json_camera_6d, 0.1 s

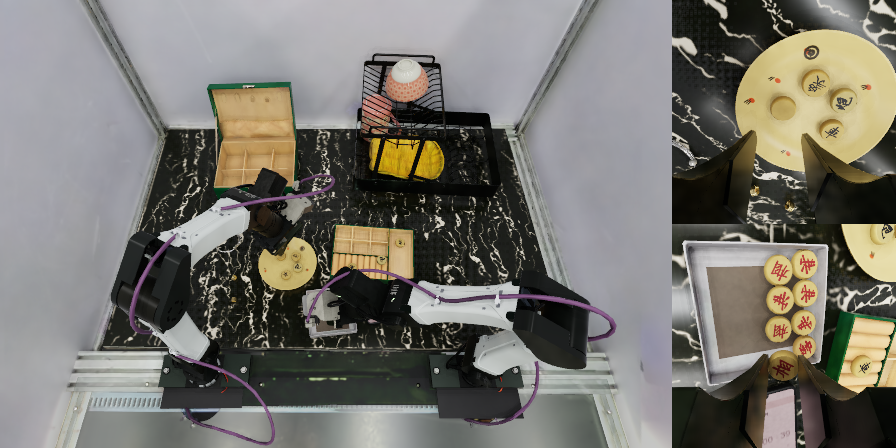R 19 190 927, -54 19 82, -10 -98 16, 25. L -151 57 1002, 26 28 93, 69 61 -38, 38. Camera 950, -1 -51 -86
{"right": {"position": [0.019, 0.190, 0.927], "rotation": [-0.838, -0.004, -0.546, -0.102, -0.981, 0.162], "gripper": 0.025}, "left": {"position": [-0.151, 0.057, 1.002], "rotation": [0.672, -0.739, 0.036, 0.695, 0.614, -0.376], "gripper": 0.038}}

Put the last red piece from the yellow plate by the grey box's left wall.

{"right": {"position": [0.024, 0.191, 0.928], "rotation": [-0.850, 0.008, -0.526, -0.112, -0.980, 0.165], "gripper": 0.014}, "left": {"position": [-0.145, 0.057, 1.007], "rotation": [0.679, -0.734, 0.028, 0.688, 0.622, -0.373], "gripper": 0.037}}
